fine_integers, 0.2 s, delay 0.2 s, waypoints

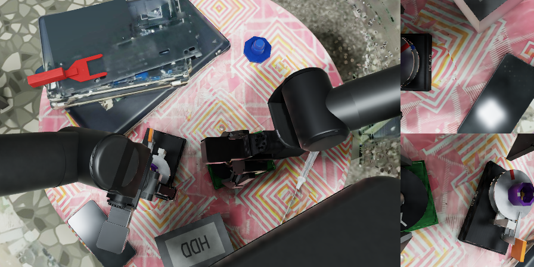R 241 -62 34, 15 41 -90, 94 -34 0, 80. L 267 118 65, 0 0 -100, 68 73 0, 107. Camera 153 42 910, 19 -9 -98, -44 -90 0
24119,-6150,3388,-23194,-16281,-5366,7962,26746,11815,6524,11488,29190,-14,10654

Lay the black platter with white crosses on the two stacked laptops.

23976,-6186,5894,-23193,-16272,-5361,6970,26718,11814,6485,11501,29209,-34,10657
